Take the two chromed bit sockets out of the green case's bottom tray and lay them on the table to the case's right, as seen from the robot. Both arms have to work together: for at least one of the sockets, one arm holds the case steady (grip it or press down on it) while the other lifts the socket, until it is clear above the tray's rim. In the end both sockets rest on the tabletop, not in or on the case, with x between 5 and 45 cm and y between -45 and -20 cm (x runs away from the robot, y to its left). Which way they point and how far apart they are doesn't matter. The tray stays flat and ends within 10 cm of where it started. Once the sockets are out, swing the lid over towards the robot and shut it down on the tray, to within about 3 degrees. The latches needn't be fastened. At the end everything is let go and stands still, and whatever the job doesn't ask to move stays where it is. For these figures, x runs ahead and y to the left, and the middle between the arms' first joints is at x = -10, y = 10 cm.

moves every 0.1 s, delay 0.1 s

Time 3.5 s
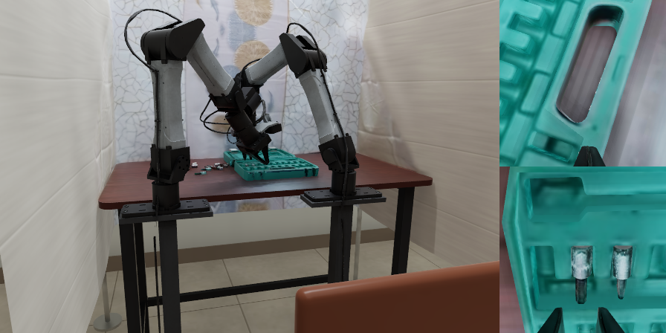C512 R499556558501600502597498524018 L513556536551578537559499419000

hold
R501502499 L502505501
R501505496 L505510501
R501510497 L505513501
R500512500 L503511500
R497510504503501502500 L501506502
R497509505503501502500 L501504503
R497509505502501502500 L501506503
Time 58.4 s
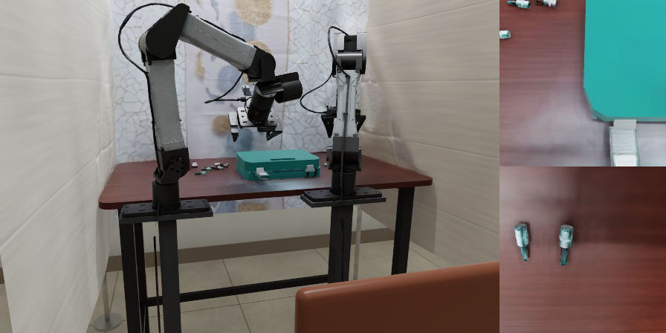C512 R584541584500600503597499523097 L499535520479569569596501528097

hold
hold
hold
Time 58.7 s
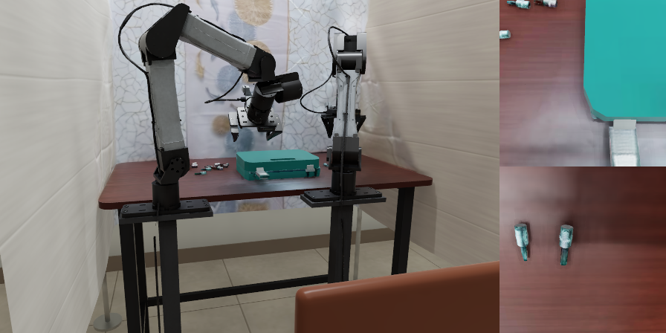C512 R584541584500600503597499523097 L499535520479569569596501528097

done
